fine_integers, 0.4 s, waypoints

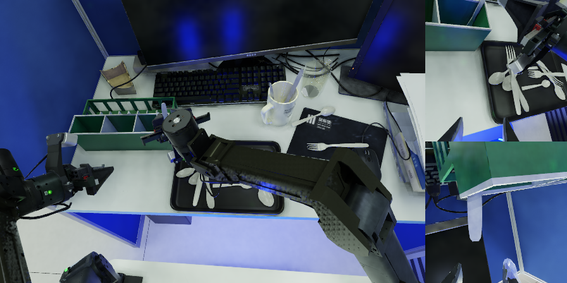R 391 201 164, 77 55 -34, -52 84 18, 29. L 212 299 206, 62 -47 -63, -18 -87 47, 31. Camera -2 3 723, 49 11 -87, 7 -99 -9
39120,20058,16417,-4123,19082,5451,2921,21215,29858,20567,24445,55,9348,3051

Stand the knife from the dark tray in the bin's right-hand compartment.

36290,16680,17073,923,21041,7741,2866,21226,29875,20589,24455,41,9364,2988
